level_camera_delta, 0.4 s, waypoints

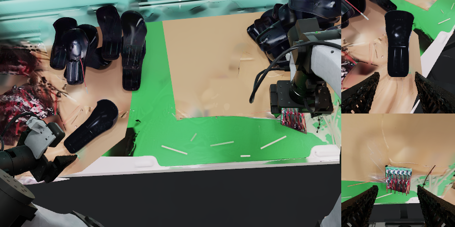R 212 818 304, 0 99 -11, 100 -1 -5, 80. L -331 816 234, 52 73 43, 66 -2 -75, 73. Camera 850, -9 93 36, 100 9 0

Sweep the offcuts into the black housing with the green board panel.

R500515499492502502499 L505518506504500499499
